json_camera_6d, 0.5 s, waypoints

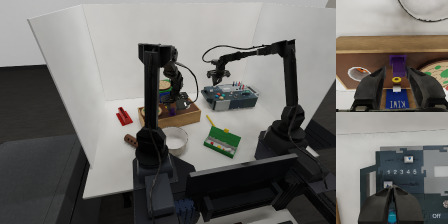R 324 -193 1140, -7 57 82, 99 -8 14, 0. L 29 -20 943, -7 68 73, -95 19 -26, 40. Camera 664, 0 -81 -59
{"right": {"position": [0.324, -0.193, 1.140], "rotation": [-0.144, -0.818, 0.556, 0.987, -0.079, 0.139], "gripper": 0.000}, "left": {"position": [0.029, -0.020, 0.943], "rotation": [0.316, 0.705, -0.635, -0.946, 0.187, -0.263], "gripper": 0.040}}

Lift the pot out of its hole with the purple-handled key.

{"right": {"position": [0.324, -0.193, 1.140], "rotation": [-0.143, -0.818, 0.557, 0.987, -0.078, 0.138], "gripper": 0.000}, "left": {"position": [0.028, -0.027, 0.945], "rotation": [0.344, 0.578, -0.740, -0.939, 0.219, -0.265], "gripper": 0.040}}
